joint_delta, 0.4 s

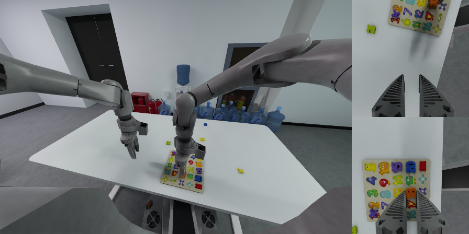R joints 22 -13 -122 -104 -64 59 13, 114 -8 34, 0 0 -100, -97 25 1, 30. L joints -33 58 133 -118 -33 47 -53, 198 264 87, 0 0 -100, -100 0 0, 45. Base. Camera -238 26 581, 87 0 -50, 0 -100 -1

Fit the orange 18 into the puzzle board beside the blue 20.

R497503500503497500500496 L500500500500500500500499 B500500500
